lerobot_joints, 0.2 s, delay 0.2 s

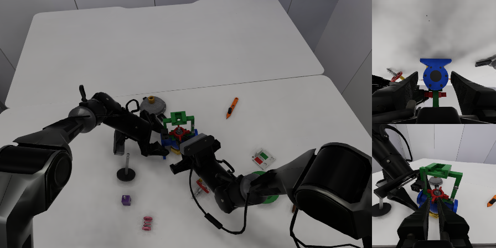R joints 45 127 -54 24 -53 -11, 411 12 81, 87 42 -27, 44 -90 1, 14. L joints -15 133 -98 -48 58 -78, 440 67 46, 0 -65 -76, 100 3 -2, 72. Camera 14 44 688, 60 -6 -80, -10 -99 0
{"right_j1.pos": 44.6, "right_j2.pos": 127.0, "right_j3.pos": -54.3, "right_j4.pos": 24.3, "right_j5.pos": -53.2, "right_j6.pos": -11.1, "right_grip.pos": 14, "left_j1.pos": -14.7, "left_j2.pos": 133.3, "left_j3.pos": -97.8, "left_j4.pos": -48.0, "left_j5.pos": 57.6, "left_j6.pos": -77.8, "left_grip.pos": 73}

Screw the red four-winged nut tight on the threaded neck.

{"right_j1.pos": 44.6, "right_j2.pos": 126.9, "right_j3.pos": -54.3, "right_j4.pos": 24.3, "right_j5.pos": -53.2, "right_j6.pos": -11.1, "right_grip.pos": 14, "left_j1.pos": -14.6, "left_j2.pos": 133.4, "left_j3.pos": -97.8, "left_j4.pos": -47.9, "left_j5.pos": 56.7, "left_j6.pos": -76.7, "left_grip.pos": 73}
